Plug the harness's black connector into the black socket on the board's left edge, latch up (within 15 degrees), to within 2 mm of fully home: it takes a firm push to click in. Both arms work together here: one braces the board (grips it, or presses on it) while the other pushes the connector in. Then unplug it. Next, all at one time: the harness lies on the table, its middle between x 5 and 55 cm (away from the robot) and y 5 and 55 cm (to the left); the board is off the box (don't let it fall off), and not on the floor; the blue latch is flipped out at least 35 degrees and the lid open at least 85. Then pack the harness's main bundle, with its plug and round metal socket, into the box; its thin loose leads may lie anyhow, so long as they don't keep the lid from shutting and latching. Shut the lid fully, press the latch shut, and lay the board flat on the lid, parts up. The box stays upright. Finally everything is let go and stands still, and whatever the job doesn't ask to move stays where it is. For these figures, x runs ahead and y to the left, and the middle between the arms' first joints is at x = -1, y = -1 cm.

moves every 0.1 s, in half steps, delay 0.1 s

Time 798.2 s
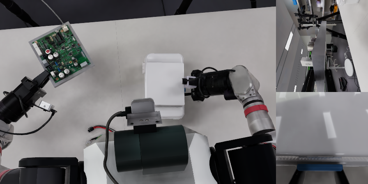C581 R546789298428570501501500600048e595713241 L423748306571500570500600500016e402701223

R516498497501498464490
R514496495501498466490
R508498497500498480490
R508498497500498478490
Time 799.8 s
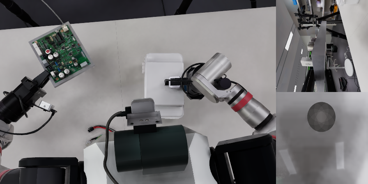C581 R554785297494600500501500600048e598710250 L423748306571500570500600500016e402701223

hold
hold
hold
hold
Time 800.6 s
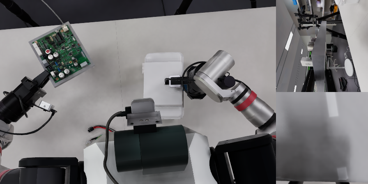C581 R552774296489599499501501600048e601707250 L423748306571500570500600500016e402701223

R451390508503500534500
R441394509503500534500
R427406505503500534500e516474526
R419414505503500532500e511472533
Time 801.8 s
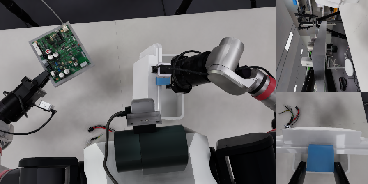C581 R524740297447584501501500600048e609695260 L423748306571500570500600500016e402701223

R472484501501498508500
R468486501501500510500
R466488501501500512500
R468490501501500510500
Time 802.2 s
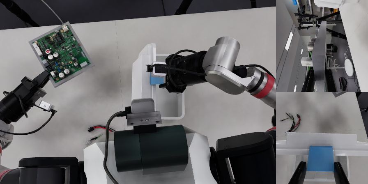C581 R520738297442582501501500600048e609694263 L423748306571500570500600500016e402701223

R468490501499500510500e491502513
R466488501499500510500e491502513
R470488501501500508500
R468488501501500510500
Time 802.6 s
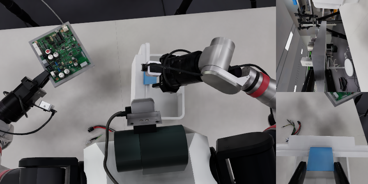C581 R513736298437578501501500600048e606696264 L423748306571500570500600500016e402701223

R468492501501500510500
R468494503501500510500
R468496503501498510500
R466496501501500510500
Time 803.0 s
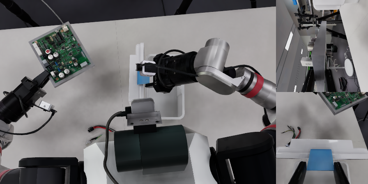C581 R508736298433574501501500600048e604698264 L423748306571500570500600500016e402701223

R466496501499500510500
R468496501499500510500
R468496501501500510500
R468494501501500510500
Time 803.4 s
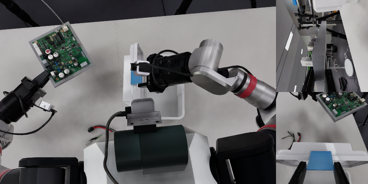C581 R501736298428569501501500600048e600702264 L423748306571500570500600500016e402701223

R480494502499500506500
R482498502499500506500
R478500502501500508500
R476500502501500508500
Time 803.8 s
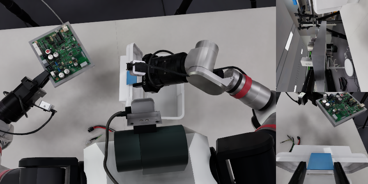C581 R497736298425566501501500600048e598704264 L423748306571500570500600500016e402701223

R480500500501500506500
R480500500499500506500
R482500500
R484500501499500506500
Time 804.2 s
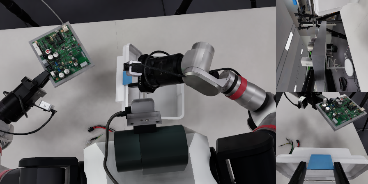C581 R494737298423564501501500600048e595705264 L423748306571500570500600500016e402701224

R484500501
R486498501499500506500
R488498501
R488498501
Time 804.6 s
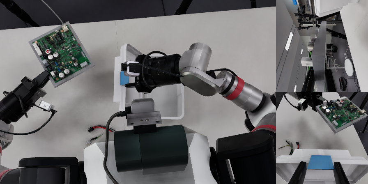C581 R492737298422562501501500600048e594706263 L423748306571500570500600500016e402701224

R488498501502500504500
R488496501
R490496501
R490498501500500504500
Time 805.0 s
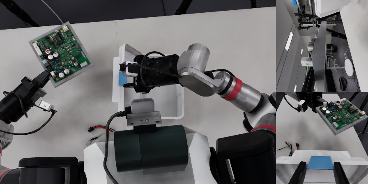C581 R490738298421561501501499600048e593707263 L423748306571500570500600500016e402701224

R490496501
R492496501
R492496501
R490496501500500504500
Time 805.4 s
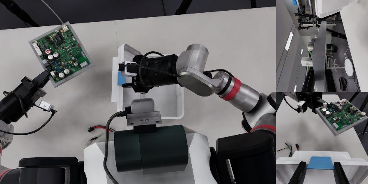C581 R489738298420560501501500600048e592708263 L423748306571500570500600500016e402701224

R490496501
R490496499
R490496499502500504500
R490496501
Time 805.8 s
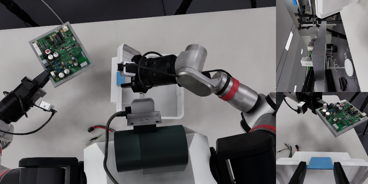C581 R488738298419559501501500600048e591708263 L423748306571500570500600500016e402701224

R492498501
R494496501
R496496502
R496496502
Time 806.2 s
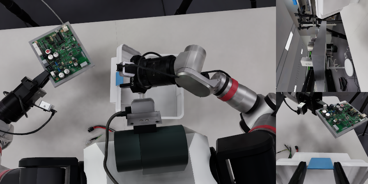C581 R487738298419558501501499600048e591708263 L423748306571500570500600500016e402701224

R496496502
R498496502
R498496502
R498496500
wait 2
R494500499498500496490
R490502499499500488490
R488502499499500486490
R490502499499500486490
R490504497499498488490
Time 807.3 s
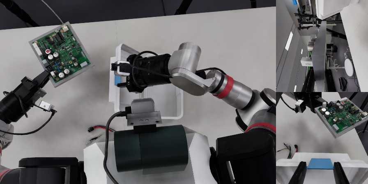C581 R485738299424565501502500600048e587708267 L423748306571500570500600500016e402701224

R492504497501498490490
R494504499501500492490
R496504500499500488490
R496502500499500486490
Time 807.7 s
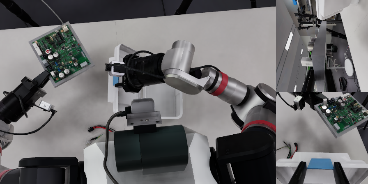C581 R483738298429570501501500600048e584707270 L423748306571500570500600500016e402701224

R496502500499500486490
R498504498499500486490
R498504498499500486490
R498504500499500486490
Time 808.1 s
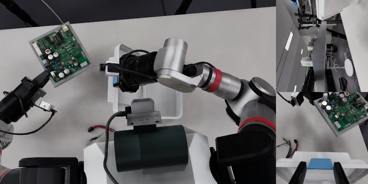C581 R482738298436576501501500600048e580705275 L423748306571500570500600500016e402701224

R498504500499500486490e487476533
R498504500499500486490e489470537
R498504498499498486490
R498504498499500486490
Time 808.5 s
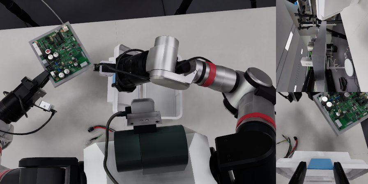C581 R481738298442581501501500600048e577702280 L423748306571500570500600500016e402701224

R498504500499500486490
R498506500499500486490e485464537
R500504500499500488490e493458537
R504504500501500492490
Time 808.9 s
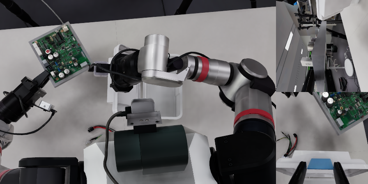C581 R480738298450587500501500600048e573698286 L423748306571500570500600500016e402701224

R504504500
R504504500
R504504500
R506504501
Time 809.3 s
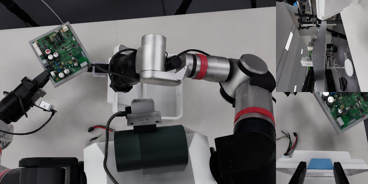C581 R480738298451587501501500600048e572696287 L423748306571500570500600500016e402701224

R504504500
R504504500
R504504500
R504504500500500500514
R504504500500500500510
R500500500500500500506
hold
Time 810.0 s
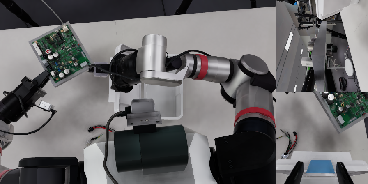C581 R481739298451587501501500600057e573695287 L423748306571500570500600500016e402701224

hold
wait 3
R494458501
R490416501
R490436501
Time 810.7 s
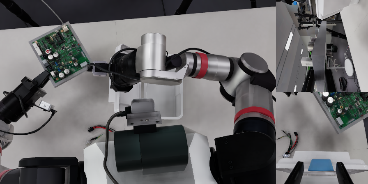C581 R480731298451587501501500600057e572693289 L423748306571500570500600500016e402701224

R496480500e501476514
Re505484509
hold
hold
